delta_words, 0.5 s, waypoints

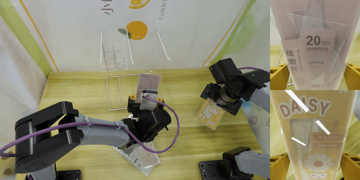R 353 561 331, 24 92 32, 81 0 -59, 83. L 61 572 348, 6 27 96, 100 6 -8, 85. Camera 709, 2 83 56, 100 -3 0

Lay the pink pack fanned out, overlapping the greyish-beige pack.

R right 0 close 18 L right 28 down 33 near 45 tipnear 34 cw 9 tipleft 3 close 20
